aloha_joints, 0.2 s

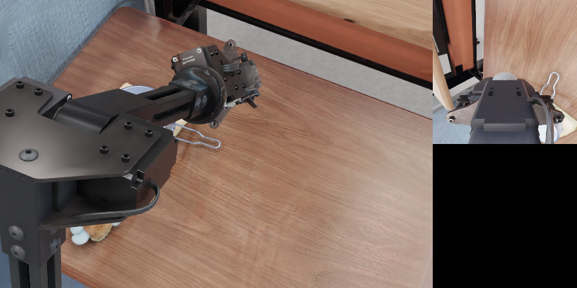R joints 4 21 21 55 20 30, 412 70 72, 55 30 -78, -77 -18 -61, 35. Camera 11 -137 633, 48 25 -84, 47 -88 0
[0.072, 0.359, 0.362, 0.959, 0.348, 0.526, 0.63]

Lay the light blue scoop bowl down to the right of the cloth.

[0.116, 0.300, 0.450, 0.884, 0.186, 0.489, 0.53]
